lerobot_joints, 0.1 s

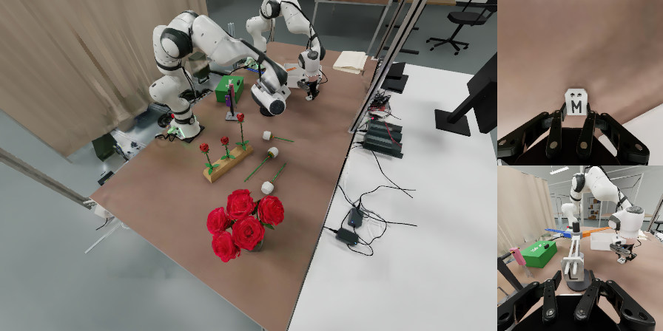R joints -6 22 18 -113 57 99 -134, 465 -199 242, -43 81 -39, 89 46 -1, 64. L joints -36 44 6 -94 18 135 74, 612 240 13, 10 25 -96, -89 46 2, 44. Camera 871 -1132 882, -33 50 -80, 86 50 -5
{"right_j1.pos": -5.8, "right_j2.pos": 22.4, "right_j3.pos": 17.6, "right_j4.pos": -112.9, "right_j5.pos": 56.9, "right_j6.pos": 98.7, "right_j7.pos": -133.6, "right_grip.pos": 74, "left_j1.pos": -36.4, "left_j2.pos": 44.0, "left_j3.pos": 6.1, "left_j4.pos": -94.0, "left_j5.pos": 18.1, "left_j6.pos": 134.9, "left_j7.pos": 73.7, "left_grip.pos": 50}

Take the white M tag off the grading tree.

{"right_j1.pos": -5.8, "right_j2.pos": 22.4, "right_j3.pos": 17.6, "right_j4.pos": -112.9, "right_j5.pos": 56.9, "right_j6.pos": 98.8, "right_j7.pos": -133.6, "right_grip.pos": 73, "left_j1.pos": -36.4, "left_j2.pos": 44.0, "left_j3.pos": 6.1, "left_j4.pos": -94.0, "left_j5.pos": 18.1, "left_j6.pos": 134.9, "left_j7.pos": 73.7, "left_grip.pos": 11}
